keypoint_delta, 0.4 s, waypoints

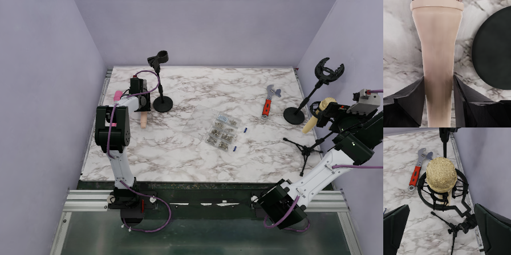R 511 616 416, 18 30 94, 98 -1 -18, 86. L -246 915 654, -4 80 60, 100 0 6, 34. Camera 936, 1 86 51, 100 -1 0

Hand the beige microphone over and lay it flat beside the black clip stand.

R509512550498498502507492500 L500501497521502497479502495
